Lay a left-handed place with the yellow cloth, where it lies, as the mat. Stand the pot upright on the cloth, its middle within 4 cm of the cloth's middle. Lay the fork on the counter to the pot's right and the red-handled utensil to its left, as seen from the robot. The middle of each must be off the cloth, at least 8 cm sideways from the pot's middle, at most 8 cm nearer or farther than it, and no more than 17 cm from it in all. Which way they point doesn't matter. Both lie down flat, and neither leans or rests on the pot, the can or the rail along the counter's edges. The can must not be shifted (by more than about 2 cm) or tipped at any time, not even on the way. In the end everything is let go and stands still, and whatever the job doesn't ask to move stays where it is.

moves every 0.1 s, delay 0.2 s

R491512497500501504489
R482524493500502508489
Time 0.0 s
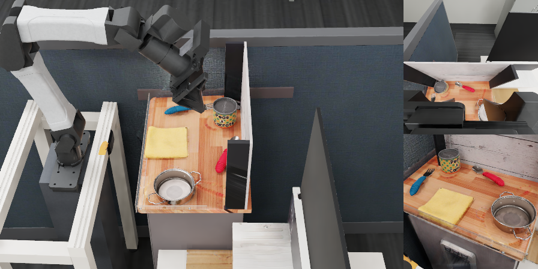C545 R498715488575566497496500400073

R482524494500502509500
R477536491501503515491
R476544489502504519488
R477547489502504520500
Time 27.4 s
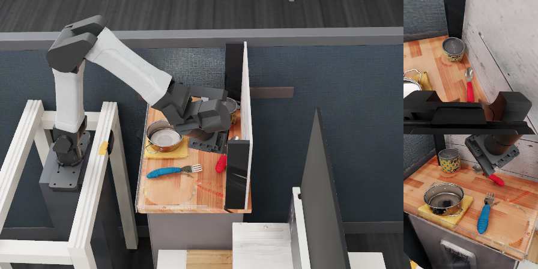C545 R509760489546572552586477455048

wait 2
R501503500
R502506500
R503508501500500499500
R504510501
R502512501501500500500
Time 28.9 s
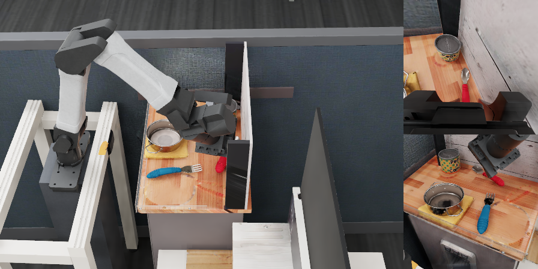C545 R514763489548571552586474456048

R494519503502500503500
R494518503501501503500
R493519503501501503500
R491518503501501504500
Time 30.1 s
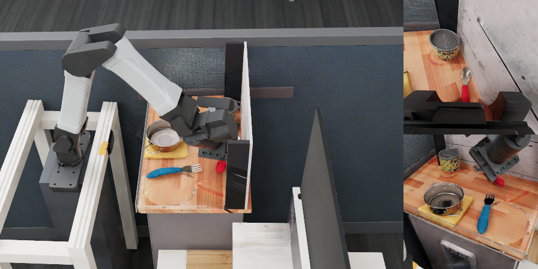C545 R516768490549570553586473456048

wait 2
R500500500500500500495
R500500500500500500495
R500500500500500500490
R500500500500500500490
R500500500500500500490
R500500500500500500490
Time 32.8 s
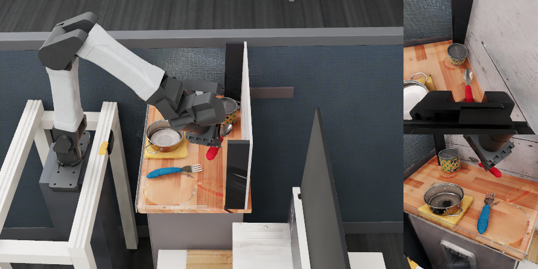C545 R506754492549570553586474455020

R464464524500512500500
R468473524500513501500
R471482521500513502500
R472489523500513502500
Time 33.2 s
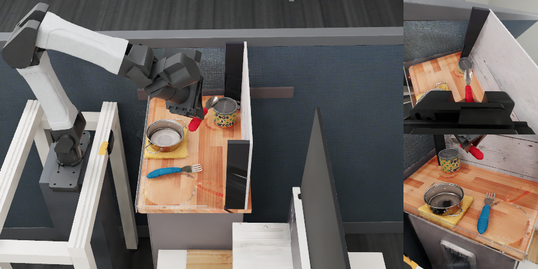C545 R496738501554568549582471450020

R474491524500513501500
R475493524500513501500
R478498524501513501500
R480503525501513500500
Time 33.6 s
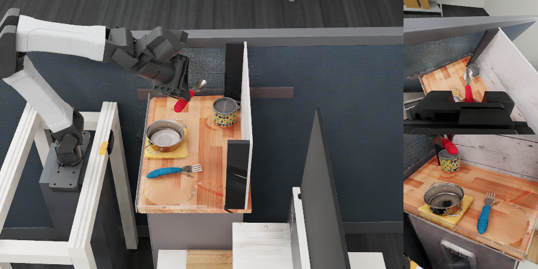C545 R487733513556568547579472446020

R481506523501512500500
R482509522500511501500
R484510523500510500500
R488521517500509500500
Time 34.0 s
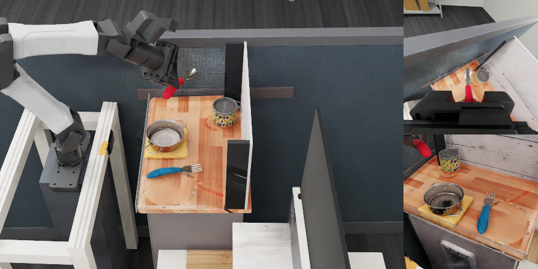C545 R480734525557569545578474443020

R492532510499509501500
R494536501498508502500
R495540498498506502500
R497540497498505500500
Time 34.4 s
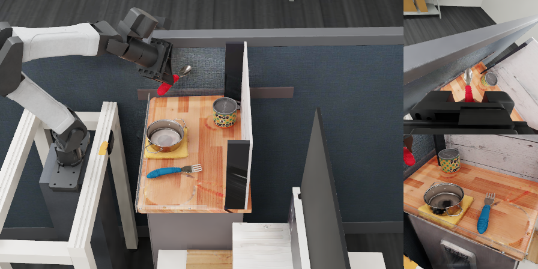C545 R477741534558569544576474440020

R496540497498504501500
R495539495498503501500
R497533494499503501500
R497527494
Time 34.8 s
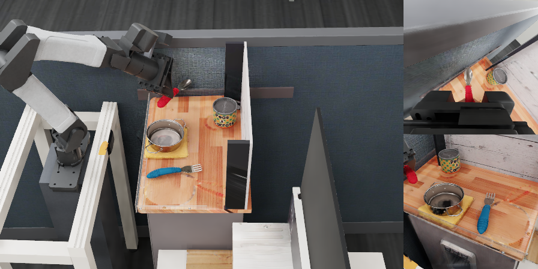C545 R476753535559569542574474438020

R497522495
R498517495
R498514495
R498513495
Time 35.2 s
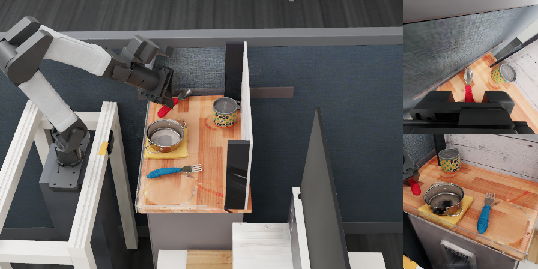C545 R476762535559570541574474438020

R498512495
R498511495
R498511495
R498511495
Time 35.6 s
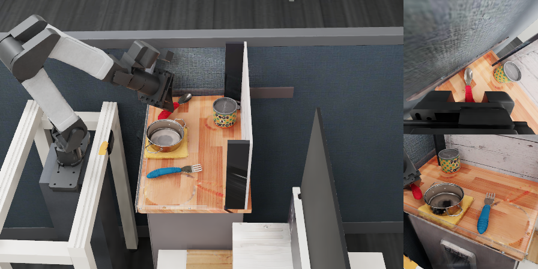C545 R476765535559570541574474438020

R497508495
R497505495
R498503495
R498503495
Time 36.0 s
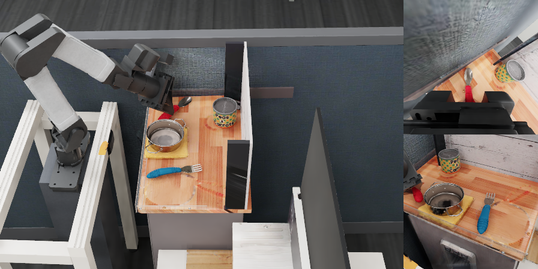C545 R476768535559570541574474438020

R498503495
R497503495
R497503496
R497503496
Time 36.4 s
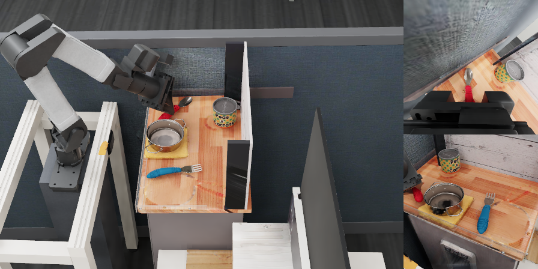C545 R476768535559569541574474437019

R497503496
R497503497
R498503498
R498503498
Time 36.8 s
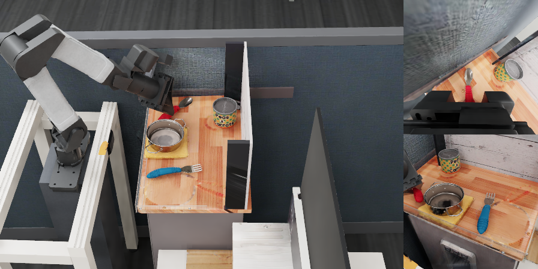C545 R476768534560569540573473437019

R498502499
R498502499499500501523
R498502499499500501523
R501499501500500499513
R498501505501497501500
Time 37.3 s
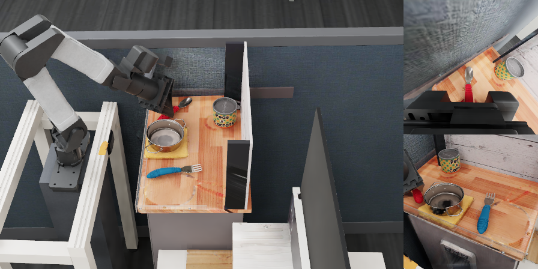C545 R476768533561570538572472436035

R498501505501497501500
R498501505501497501500
R497480508503497499500
R497459512505497497500
R494442513505497497500
